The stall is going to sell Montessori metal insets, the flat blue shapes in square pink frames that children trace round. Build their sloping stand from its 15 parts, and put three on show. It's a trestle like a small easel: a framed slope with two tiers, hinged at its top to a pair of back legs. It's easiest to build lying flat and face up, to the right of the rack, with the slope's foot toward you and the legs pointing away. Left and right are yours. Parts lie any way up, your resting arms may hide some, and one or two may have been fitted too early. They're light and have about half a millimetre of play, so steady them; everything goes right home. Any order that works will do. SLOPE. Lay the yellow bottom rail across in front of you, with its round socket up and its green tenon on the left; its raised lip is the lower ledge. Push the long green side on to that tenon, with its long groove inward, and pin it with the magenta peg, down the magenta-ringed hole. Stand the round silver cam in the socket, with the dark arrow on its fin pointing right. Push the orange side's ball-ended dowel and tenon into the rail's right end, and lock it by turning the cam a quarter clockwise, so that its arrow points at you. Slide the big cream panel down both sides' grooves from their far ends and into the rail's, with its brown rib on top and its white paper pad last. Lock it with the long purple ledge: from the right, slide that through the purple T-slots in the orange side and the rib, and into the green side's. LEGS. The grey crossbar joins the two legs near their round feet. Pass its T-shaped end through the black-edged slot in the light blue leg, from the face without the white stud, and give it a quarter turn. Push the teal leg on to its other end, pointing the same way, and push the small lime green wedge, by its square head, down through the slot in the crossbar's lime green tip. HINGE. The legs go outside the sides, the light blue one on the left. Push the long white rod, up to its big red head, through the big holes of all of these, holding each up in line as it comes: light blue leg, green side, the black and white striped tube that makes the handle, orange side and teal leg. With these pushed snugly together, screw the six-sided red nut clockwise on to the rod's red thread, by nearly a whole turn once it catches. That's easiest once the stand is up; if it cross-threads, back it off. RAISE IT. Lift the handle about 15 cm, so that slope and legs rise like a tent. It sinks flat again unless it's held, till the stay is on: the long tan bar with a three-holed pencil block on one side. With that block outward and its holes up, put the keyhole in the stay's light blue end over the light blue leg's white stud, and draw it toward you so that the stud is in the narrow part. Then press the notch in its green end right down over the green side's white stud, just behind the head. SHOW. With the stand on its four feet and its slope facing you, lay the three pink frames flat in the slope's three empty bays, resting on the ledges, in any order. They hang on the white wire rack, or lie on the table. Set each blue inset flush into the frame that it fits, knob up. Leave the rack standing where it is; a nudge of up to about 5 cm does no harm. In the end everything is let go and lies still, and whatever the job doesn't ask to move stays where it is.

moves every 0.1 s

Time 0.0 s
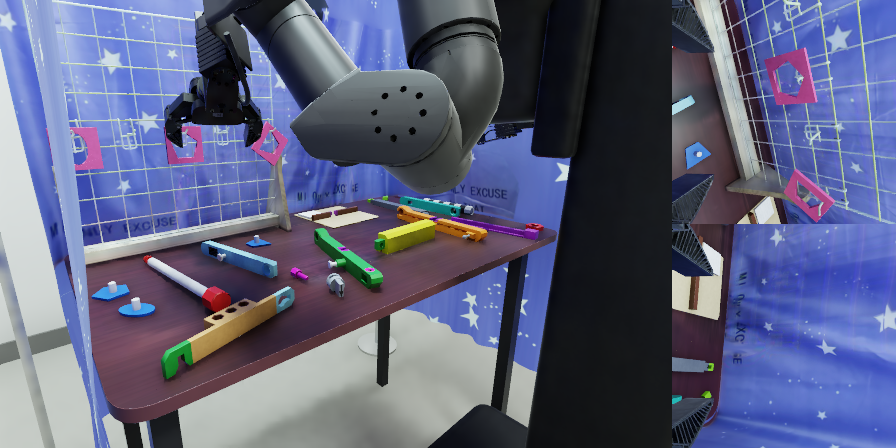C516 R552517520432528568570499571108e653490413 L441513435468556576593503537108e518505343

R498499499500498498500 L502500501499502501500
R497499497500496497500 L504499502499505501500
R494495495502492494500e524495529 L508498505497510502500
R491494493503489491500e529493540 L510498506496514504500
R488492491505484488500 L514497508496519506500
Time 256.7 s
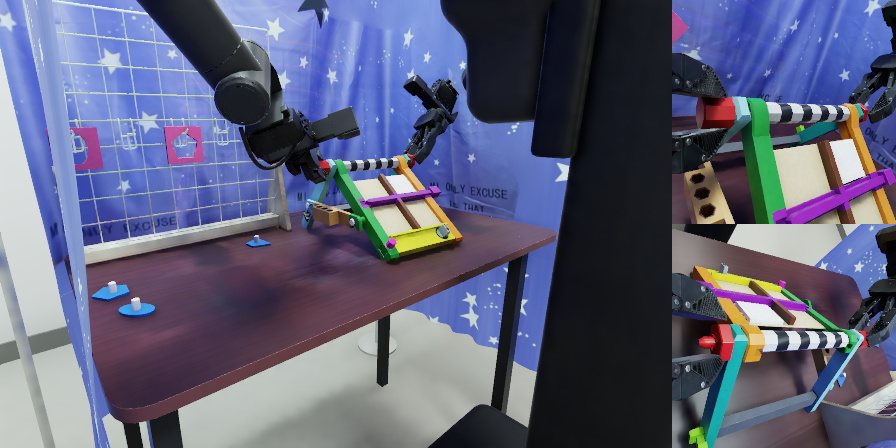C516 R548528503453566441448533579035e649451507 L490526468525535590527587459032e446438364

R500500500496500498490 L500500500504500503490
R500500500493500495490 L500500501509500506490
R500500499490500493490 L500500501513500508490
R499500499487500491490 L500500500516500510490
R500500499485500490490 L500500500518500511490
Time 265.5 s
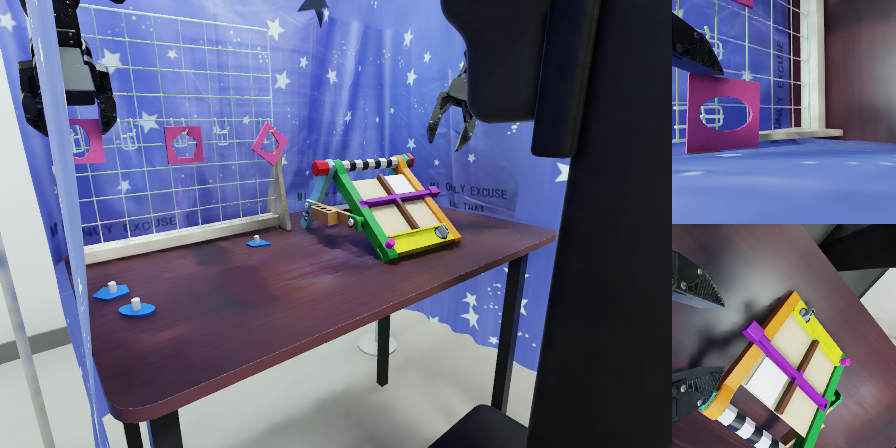C516 R564517491466590474406470517060e667433493 L387505421462574555419502442076e462389381

L502498496
L499498500
L499498500
L499498500
L499498500
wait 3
L507502501499500500490
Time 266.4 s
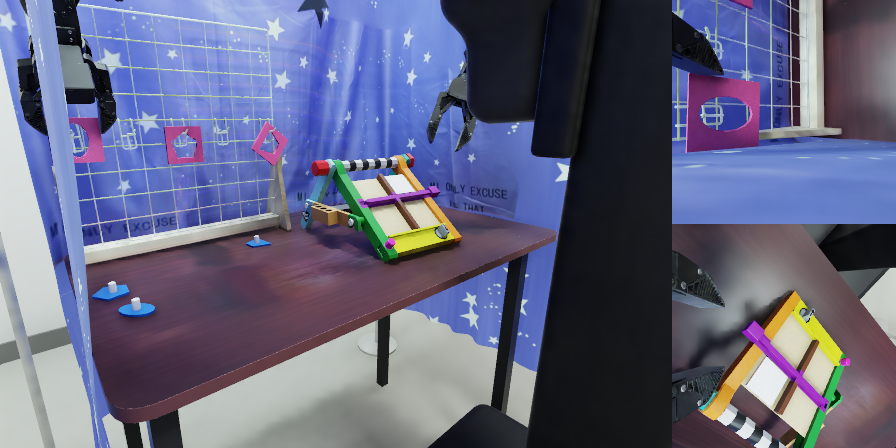C516 R564517491466590474406470517060e667433493 L388504421461574555419501442076e463388381

L514503503498500499490
L531507506497501497490
L544509509496501497490
L561513513495501496490
L570514516495501495490
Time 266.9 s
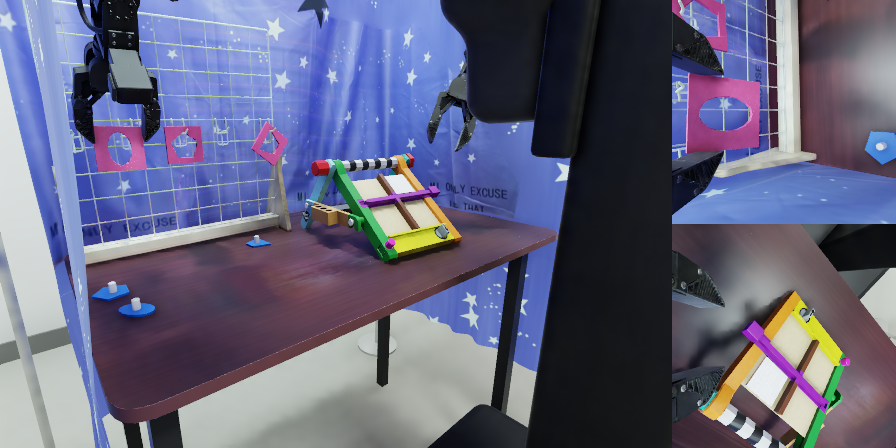C516 R564517491466590474406470517060e667433493 L408509424464579549419500442076e469383386

L582517518494501494490
L588518518493501494490
L597520520492502492490
L600521521491502492490
L603521522491503492490
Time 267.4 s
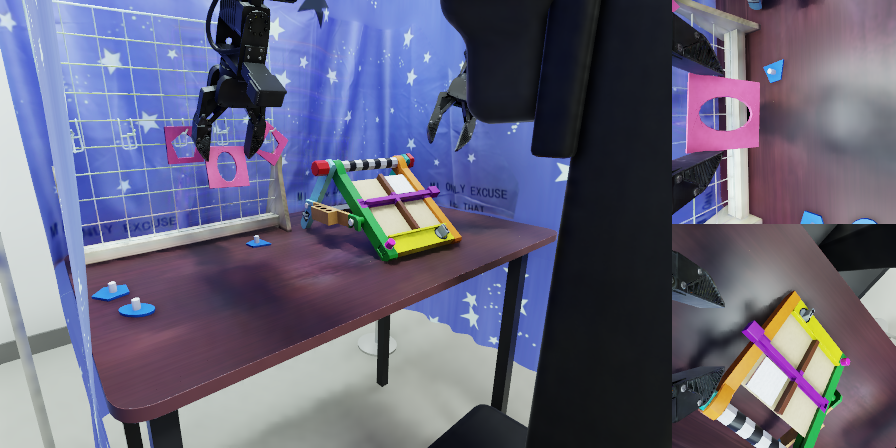C516 R564517491466590474406470517060e667433493 L453518433473589536419499441076e476380397

L606522521492503492490e484517512
L605521521492503492490e473531518
L605520523493503490490
L600519522493503491490
L595519518493503491490
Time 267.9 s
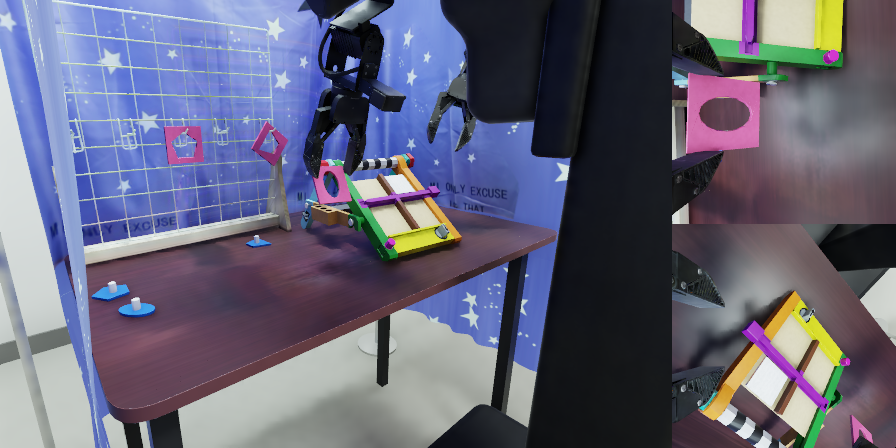C516 R564517491466590474406470517060e667433493 L500529442483596522418498442076e469396412

L584517516495503492490
L574515514495502493490e505554542
L558512510496502494490e504547529
L546509508497501495490
L525513506498500497490
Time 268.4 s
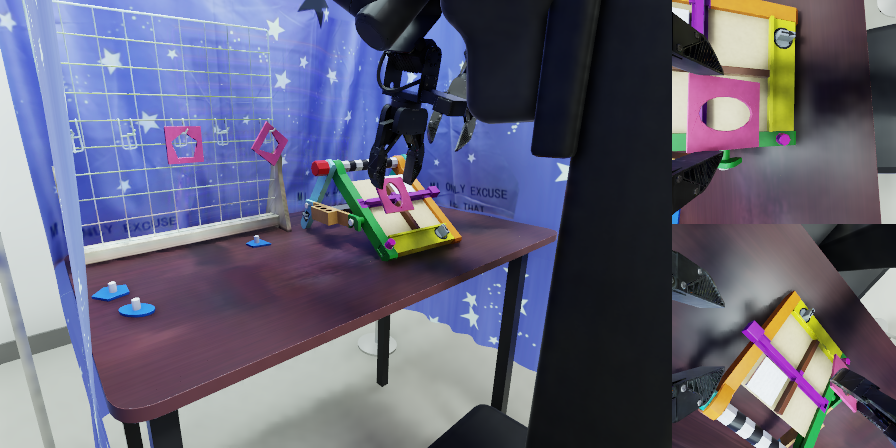C516 R564517491466590474406470517060e667433493 L528535447491598515417501444076e472417430

L512517505
L502521504e495528503
L499524503e492531500
L498517499
L499506498
